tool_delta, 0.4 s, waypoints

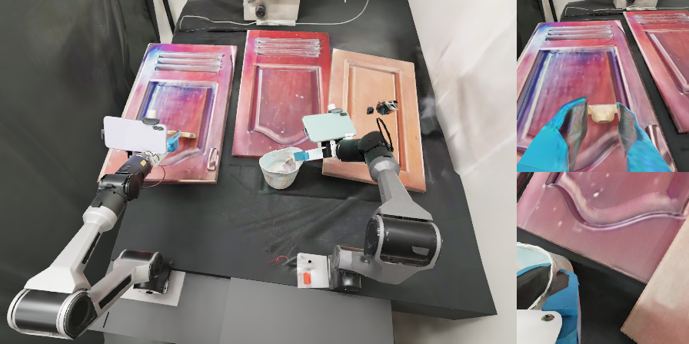R 125 791 489, -42 78 46, 90 28 35, 7. L -270 724 541, 13 49 86, 99 -1 -15, 24. Camera 883, -1 88 48, 100 1 0

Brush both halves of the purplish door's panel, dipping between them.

R500500500500500500498 L505499518500496500476
